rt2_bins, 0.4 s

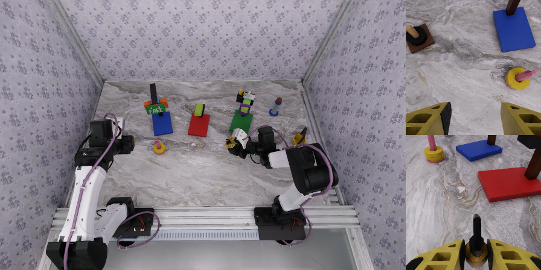R 300 -109 72, 38 84 -38, 92 -39 5, 17. L 249 311 199, 64 2 -77, 2 -100 0, 43. Camera -169 -1 957, 50 0 -86, 0 -100 -1

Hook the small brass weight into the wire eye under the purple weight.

0 119 125 135 113 131 93 247 128 128 128 128 128 128 139
